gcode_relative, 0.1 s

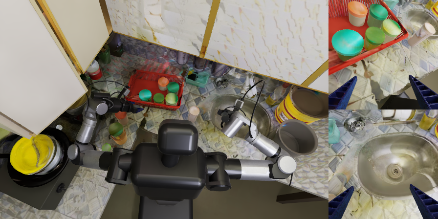R 358 -373 207, 63 -27 -73, -39 -92 0, 103. L 399 205 179, 41 -69 -60, -62 -69 38, 97. Camera -193 20 1269, 47 1 -88, 5 -100 1

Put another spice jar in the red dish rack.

T1 G91 G1 X0.0 Y0.0 Z0.0 A0.0 B0.0 C0.0 S102.9
T2 G91 G1 X-15.6 Y12.8 Z4.7 A0.5 B-2.0 C-1.2 S96.6
